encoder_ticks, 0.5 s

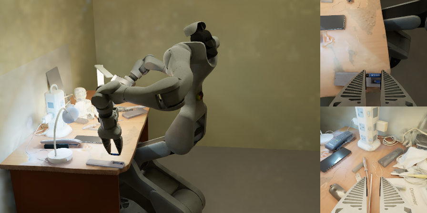R joints -63 -39 -24 -116 21 -65 36, 316 -55 90, 42 57 -71, 80 -60 0, 36. L joints 161 57 -61 -137 -10 29 -69, -27 347 67, 10 -33 -94, -95 -30 0, 42. Base. Camera -890 1517 818, 44 -83 -34, -88 -47 0
1329,1607,1779,729,2290,1304,2457,36,3885,2701,1353,490,1932,2381,1262,42,0,0,2048

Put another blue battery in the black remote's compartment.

1329,1607,1779,729,2290,1305,2457,36,3907,2671,1351,478,1951,2350,1258,36,0,0,2048
